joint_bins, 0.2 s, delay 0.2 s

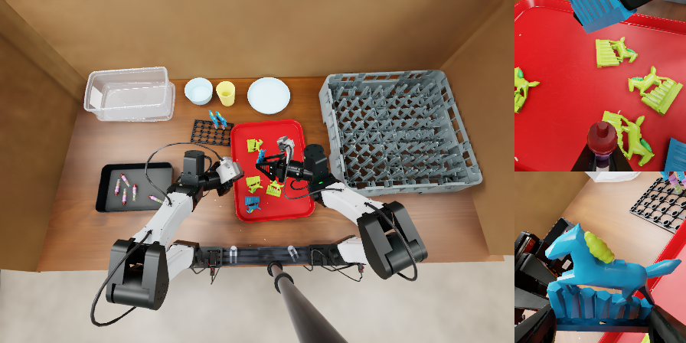R joints 22 88 32 32 -45 26, 299 5 151, 31 90 -29, 61 -43 -67, 54. L joints -7 76 31 -7 46 44, 270 85 111, 32 -78 -54, -93 -37 -2, 9. Camera 29 30 895, 31 -1 -95, -2 -100 0

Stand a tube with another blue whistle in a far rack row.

125 135 129 137 116 116 109 123 137 124 155 133 121 12
